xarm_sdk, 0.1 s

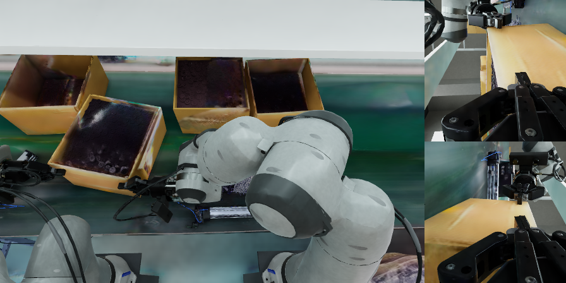R 274 267 139, 9 98 -16, 6 16 99, 0. L 325 484 141, 2 -99 -11, -2 11 -99, 1. Camera -8 -11 942, 50 -4 -87, -2 -100 3
right.set_servo_cartesian([274.3, 266.9, 139.0, 99.4, -2.3, 174.2])
right.set_gripper_position(0)
left.set_servo_cartesian([324.6, 483.9, 141.2, -96.4, -0.8, -178.7])
left.set_gripper_position(6)

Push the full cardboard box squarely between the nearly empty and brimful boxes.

right.set_servo_cartesian([299.0, 257.5, 145.2, 99.4, -1.9, 171.9])
right.set_gripper_position(3)
left.set_servo_cartesian([342.8, 480.1, 149.6, -96.0, -0.4, -177.2])
left.set_gripper_position(0)
